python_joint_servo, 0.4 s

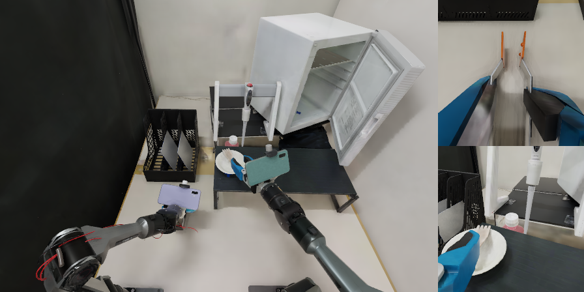R joints 20 62 -41 -6 -4 145, 401 -126 277, 91 34 -23, 34 -94 -2, 35. L joints -43 92 -42 63 30 42, 338 122 33, 63 -3 -77, -4 -100 1, 49. Camera -98 -31 885, 69 -2 -72, -1 -100 2
right.servo_j([0.356, 1.083, -0.712, -0.112, -0.075, 2.526])
right.gripper.move(0.035)
left.servo_j([-0.743, 1.602, -0.738, 1.093, 0.517, 0.740])
left.gripper.move(0.049)

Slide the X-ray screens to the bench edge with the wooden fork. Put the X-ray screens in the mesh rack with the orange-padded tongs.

right.gripper.move(0.036)
left.servo_j([-0.748, 1.612, -0.725, 1.145, 0.516, 0.690])
left.gripper.move(0.085)
